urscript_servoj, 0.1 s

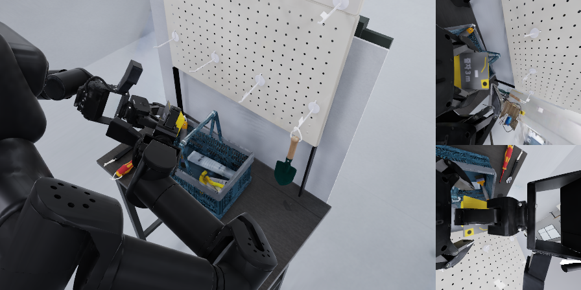R joints -43 -39 82 -135 9 56 0, 415 54 331, 70 62 -36, 53 -12 84, 106. L joints -23 54 -46 -131 79 30 34, 432 61 325, 69 -53 -49, -50 -84 20, 76. Camera 3 -508 1013, 49 45 -75, 67 -74 0
servoj([-0.7542, -0.6737, 1.4313, -2.3488, 0.1542, 0.9827, -0.0017]) # right
rq_move(2) # right
servoj([-0.3981, 0.9412, -0.7993, -2.2888, 1.3785, 0.5209, 0.5917]) # left
rq_move(74) # left

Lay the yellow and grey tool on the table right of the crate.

servoj([-0.7588, -0.6601, 1.4287, -2.3243, 0.1514, 0.9721, 0.0001]) # right
rq_move(1) # right
rq_move(173) # left
